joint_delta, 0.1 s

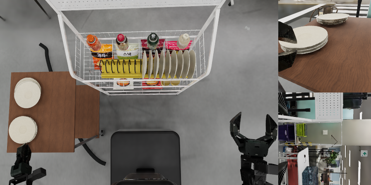R joints 85 -25 -43 -152 -48 -15 -10, 319 -410 365, 100 -10 -1, -10 -100 0, 94. L joints 83 40 35 -91 -27 -14 16, 128 656 36, 77 27 -58, -54 -20 -82, 14. Camera 313 -10 1097, 10 3 -99, -1 -100 -4

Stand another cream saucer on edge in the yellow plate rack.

L477515489513508508490501
